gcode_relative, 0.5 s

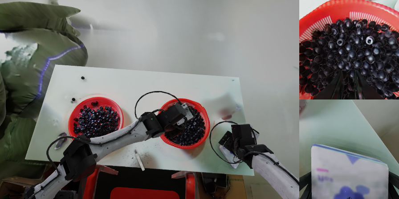R 272 -395 37, 33 -25 -91, -58 -81 1, 97. L 346 -135 87, 35 -52 -78, -83 -55 -1, 20. Camera 58 -12 909, 43 2 -90, 7 -100 1

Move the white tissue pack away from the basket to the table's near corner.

T1 G91 G1 X-4.2 Y3.3 Z17.1 A-0.1 B0.2 C-0.1 S98.2
T2 G91 G1 X-4.7 Y30.2 Z43.2 A2.1 B0.1 C-0.7 S18.6
